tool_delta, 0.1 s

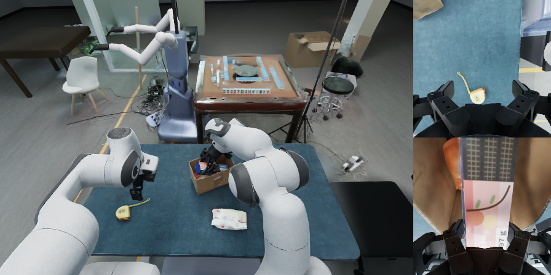R -52 910 665, -60 76 -26, 37 -3 -93, 57. L -283 747 443, -3 100 1, -4 0 -100, 85. Camera 1072, -2 71 70, 100 3 0

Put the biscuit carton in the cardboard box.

R505497509503498499460
